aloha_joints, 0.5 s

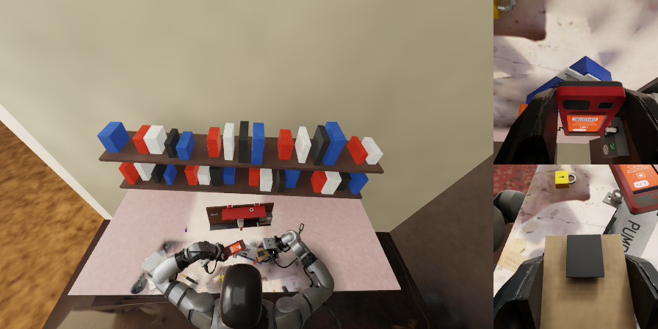R joints -57 -64 41 -6 39 18 76, 239 -70 104, -22 72 -65, 96 27 -3, 54. L joints -71 77 -41 -32 93 -76 9, 245 103 79, 26 -40 -88, 88 48 4, 47. Camera -69 12 1021, 70 1 -72, 4 -100 3
[-1.231, 1.351, -0.719, -0.565, 1.617, -1.323, 0.155, 0.59, -1.000, -1.116, 0.708, -0.100, 0.681, 0.319, 1.335, 0.68]

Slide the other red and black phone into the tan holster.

[-1.225, 1.426, -0.693, -0.668, 1.655, -1.271, 0.319, 0.44, -1.031, -1.154, 0.773, -0.101, 0.727, 0.284, 1.293, 0.52]
